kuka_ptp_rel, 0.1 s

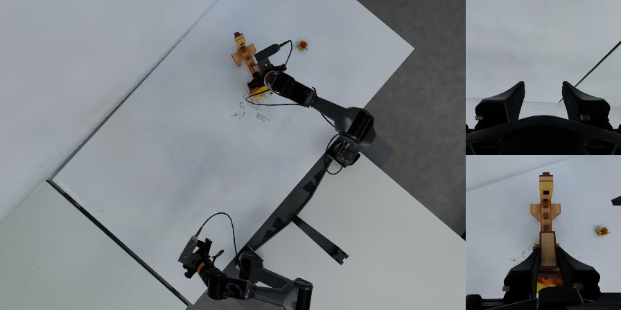R joints 10 100 -92 -17 61 37, 439 -270 175, 40 -15 -90, -34 -94 1, 31. L joints 31 48 -41 -17 53 28, 214 367 170, 56 10 -82, -18 98 0, 56. Camera 284 52 1340, 3 -3 -100, -75 -66 0

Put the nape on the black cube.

R: PTP_REL {A1 -0.04, A2 0.10, A3 0.45, A4 0.06, A5 -0.14, A6 0.13}
R: GRIP(0.0)
L: GRIP(56.5)
